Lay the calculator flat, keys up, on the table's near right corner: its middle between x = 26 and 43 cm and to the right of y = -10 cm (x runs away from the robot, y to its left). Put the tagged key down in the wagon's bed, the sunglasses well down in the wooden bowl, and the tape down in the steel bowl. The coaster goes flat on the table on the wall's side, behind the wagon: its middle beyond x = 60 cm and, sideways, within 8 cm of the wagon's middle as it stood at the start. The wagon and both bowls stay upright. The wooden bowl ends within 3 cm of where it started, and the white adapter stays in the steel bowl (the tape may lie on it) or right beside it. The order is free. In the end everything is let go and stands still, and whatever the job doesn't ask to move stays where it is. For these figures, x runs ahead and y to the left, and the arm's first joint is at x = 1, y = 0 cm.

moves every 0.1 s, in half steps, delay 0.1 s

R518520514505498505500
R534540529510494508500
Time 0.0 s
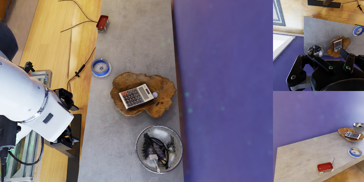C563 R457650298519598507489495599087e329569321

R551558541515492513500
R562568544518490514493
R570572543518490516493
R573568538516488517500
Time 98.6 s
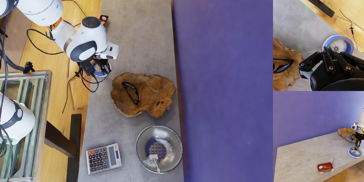C563 R459735395499600500445500583012e412574356

R498500499500502500488
R498500499500500500488
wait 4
R498472499
R498444499
R498416499
R495394497
R490382494
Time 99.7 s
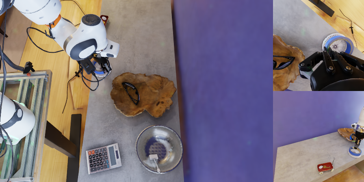C563 R461731396500600500445500584012e410573354

R485378489
R483408488
R480438486
R480468486
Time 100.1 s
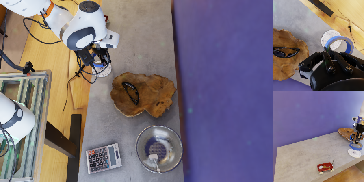C563 R462716397501600501445500584012e402566348

R482484486
R485490487
R487488491
R487488491
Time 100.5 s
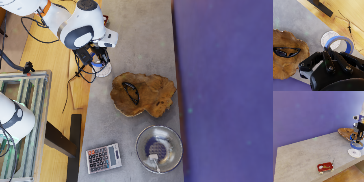C563 R461715396500600501445500584012e400565346

R490488492
R490488492
R490486492
R490486492
R490486492
R490486492
R490486492
R490488492
R492488494
R495492495
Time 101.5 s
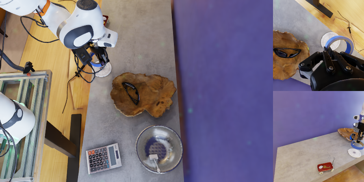C563 R460714396499600500445500584012e399564345

R497496497
hold
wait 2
R516498473500502500490
R533496449
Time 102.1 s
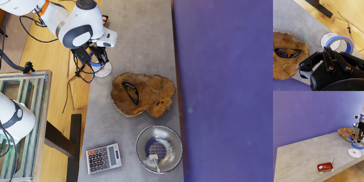C563 R459714395499600500446500584012e399564345

R548494426
R542494436
R543494432500502498490
R543494432
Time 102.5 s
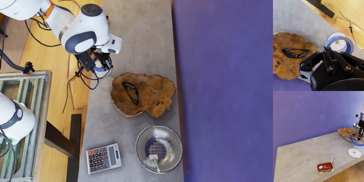C563 R465713386499600500447500585012e400564342

R547492425500502500490
R541494439
R543494434
R547494433500502500490
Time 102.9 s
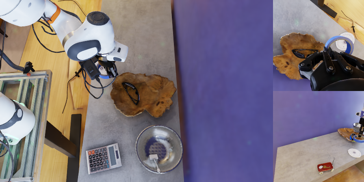C563 R471713375499600500449499586012e401563339

R554494427
R547494441
R553494438500502498490
R555494437
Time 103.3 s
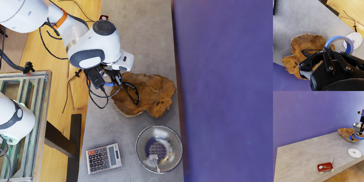C563 R477712365499600500450499587012e401563336

R560494428500502500490
R553496440
R557498437
R560502434498502500490
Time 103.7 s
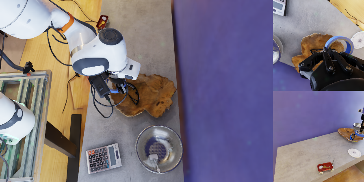C563 R482710356500600501451499587012e402563334

R566504426
R557508439
R560510436
R564512433498502500490
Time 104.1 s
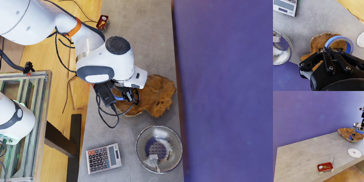C563 R489708345500600501453499588012e404564332

R570510423
R562512435
R563512431496502501490
R565512430
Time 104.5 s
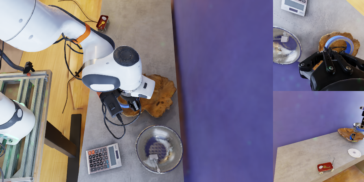C563 R495707336500600501454499589012e407565330

R572512423
R562514435498502500490
R565514428
R566514426
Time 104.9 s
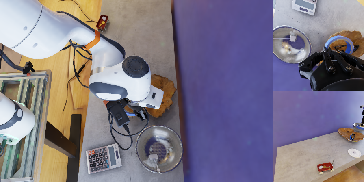C563 R501707327501600502456499590012e410566329

R573512418497502503490
R563514431
R565514428
R568516426496500501490
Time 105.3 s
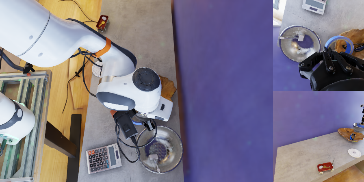C563 R507706317500600502457499590012e414569327

R573514418496502501490
R563516429
R564516427
R568516424496500501490
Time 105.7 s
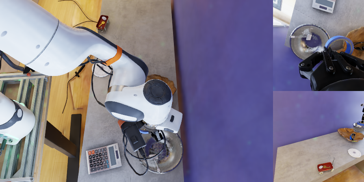C563 R514705307500600502459499591012e419572324

R574516416496502501490
R564516427
R562536427
R561556429497500503490
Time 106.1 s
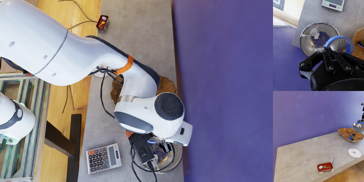C563 R520704298501600502461499592012e423575322

R554556443
R544576460
R536588477
R528576489
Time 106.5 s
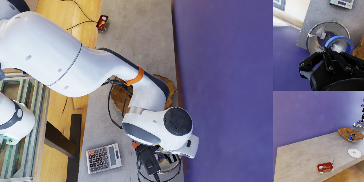C563 R524710291499600502461498592012e429580320

R529578491
R530572488
R530564487
R528560487497498495490
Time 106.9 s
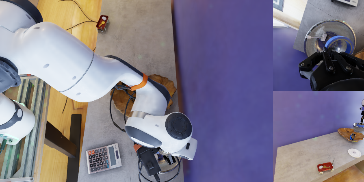C563 R524719291497600502461497592012e434585319

R528556487497498495490
R526552488497498495490
R526546488
R526542488
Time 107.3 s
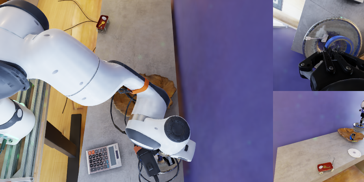C563 R524724291498600502462497592012e436587319

R524540488
R524540490
R524542490
R524538490
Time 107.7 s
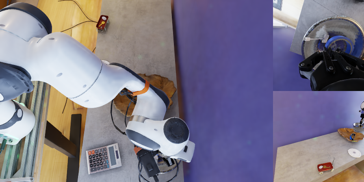C563 R525726291498600502462497592012e437589319

R524532488
R524526488
R524524488
R520520491
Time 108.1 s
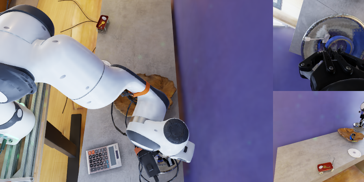C563 R525728291499600502461498592012e438590319

R513516493
R509510496
R507506496
R507504496
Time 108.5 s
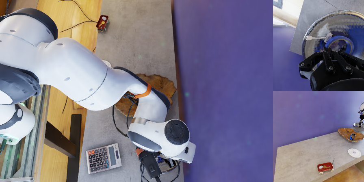C563 R527730290499600501461499592012e439592318

R505506497
R506506499
R504506499
R504506499
R504504499
R504504499
R504504499
R502504500
R502504500
R502504500
R502504500
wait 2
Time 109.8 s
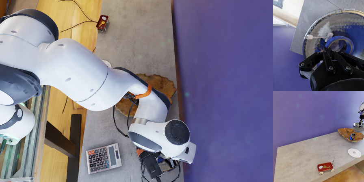C563 R527730290500600501461499592012e439592318

hold
R500500500500500500515
R500500500500500500515
R500500500500500500515
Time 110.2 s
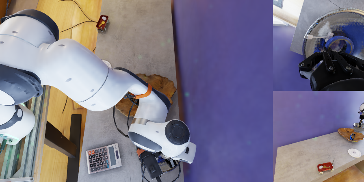C563 R528731290500600501461499592016e439593318

R500500500500500500506
hold
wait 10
R498452500
R498404500
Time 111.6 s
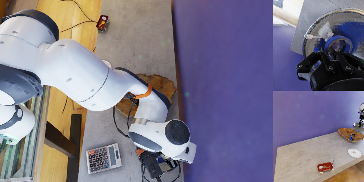C563 R528731290500600501461500592027e439592318

R486364512499498502500
R467338525
R442370547497494505500
R417416566497494505500
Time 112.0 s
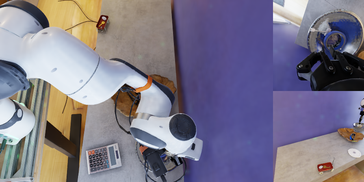C563 R531713292502600501458500591027e433585320

R397462577498494507500
R406488560496496507500
R411494559495496505508
R413492558495496503508
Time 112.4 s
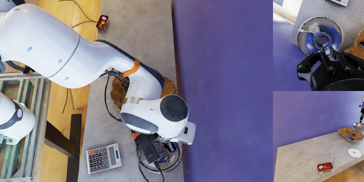C563 R522710301500600502455498589028e426578323

R411488567496496501505
R423486556
R420484561496498499500
R419484563496496499500
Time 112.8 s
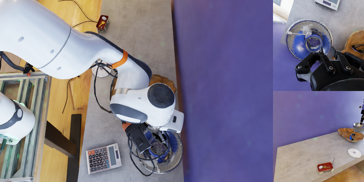C563 R514710310500600502452498588034e422574325

R412484571496496501500
R424484558
R422484560496496501507
R420486561496496499507
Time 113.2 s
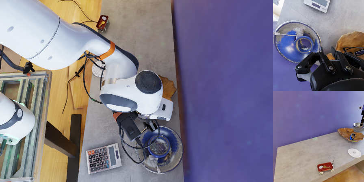C563 R507710320499600502449498586035e417570327

R413486567496494499500
R425488555
R422486558498496499500
R422486558498496499500
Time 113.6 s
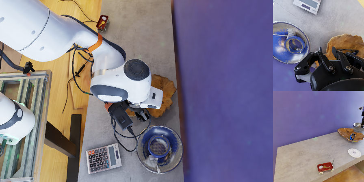C563 R499711329499600501446498584041e412567329

R415486566498496499500
R427486553
R424488558498496499506
R422488558498496499506
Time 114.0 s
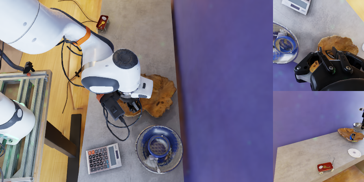C563 R491711339499600502443498582042e407565330

R417488566498494499500
R427488553
R425488554498496499500
R423488556496496499500
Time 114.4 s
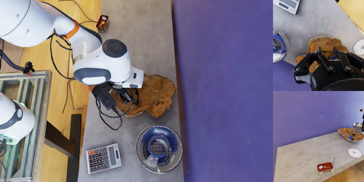C563 R482711349499600502440498580047e402563332

R418490561495496497500
R430490550
R428490553497496497506
R427490553498496499506
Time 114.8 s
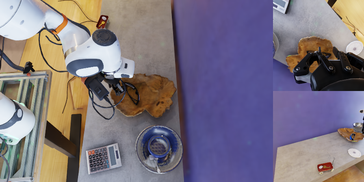C563 R475711358499600501438498578048e399562333

R420490559498494499500
R431490548
R429490548497496497500
R428490551497496497500
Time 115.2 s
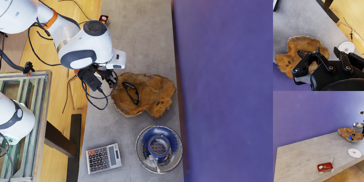C563 R467711368498600501435498576053e396561335

R421492556497494497500
R433492545
R431494546497496497507
R431496548497496497507
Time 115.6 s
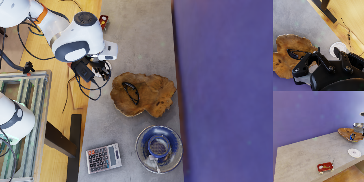C563 R460711377498600501432498574054e393560336

R428498551497494497500
R436496540
R444506532
R454514522
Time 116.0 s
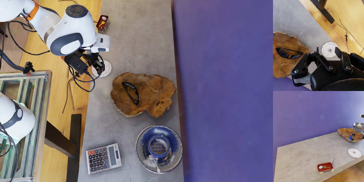C563 R451712387499600501430498571061e392560338

R460520514498500499500
R464524511
R467526508
R471524507
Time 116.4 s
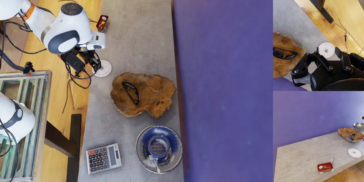C563 R448713390499600502429498570061e392561339

R473522507496500499500
R475520506
R477518506
R477518508
